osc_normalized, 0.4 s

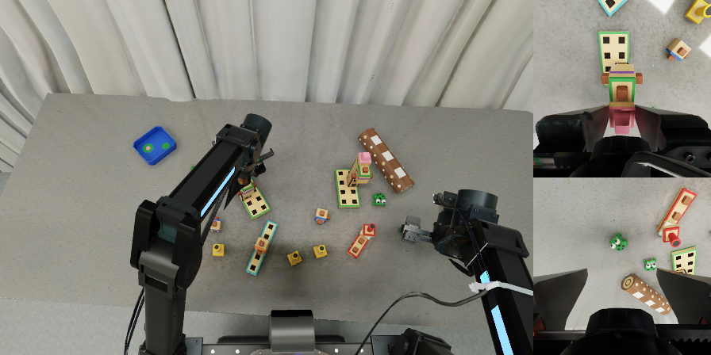R 246 -334 193, 28 -8 -96, 32 95 1, 79. L 426 107 174, 21 12 -97, -47 88 0, 31. Camera 55 30 936, 43 1 -90, -1 -100 -2

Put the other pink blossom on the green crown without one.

[0.000, 0.000, 0.000, 0.000, 0.000, 0.000, -0.88, 0.082, -0.039, 0.206, 0.004, 0.006, -0.188, 1.00]
